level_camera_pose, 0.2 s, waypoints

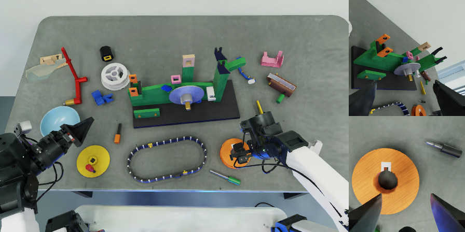R 229 783 245, -6 97 25, 97 0 25, 56. L -234 591 257, 58 28 77, 60 -79 -16, 69. Camera 851, -1 90 43, 100 1 0
R557696311494597525597500525056 L442648314558528577560421484069

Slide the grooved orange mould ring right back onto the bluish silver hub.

R557695311493596526597500524055 L443647313559527576559421482070
